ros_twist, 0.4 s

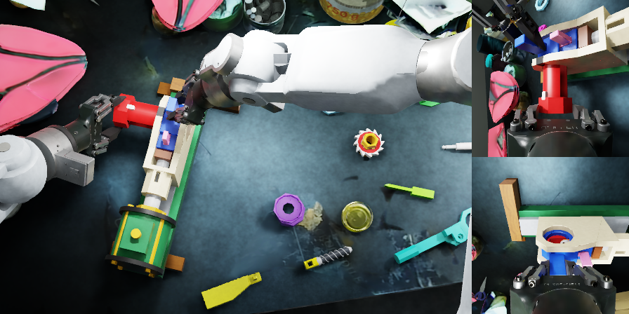R 549 37 165, 22 45 -87, -89 45 0, 26. L 584 130 126, 48 -54 -69, -64 32 -69, 56. Camera 91 33 1278, 30 -7 -95, -23 -97 0

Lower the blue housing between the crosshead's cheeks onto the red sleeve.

right_twist: {linear: {x: 0.000, y: 0.000, z: 0.000}, angular: {x: 0.00, y: 0.00, z: 0.00}}
right_gripper: {position: 0.000}
left_twist: {linear: {x: -0.018, y: -0.035, z: 0.001}, angular: {x: 0.00, y: 0.00, z: 0.00}}
left_gripper: {position: 0.015}
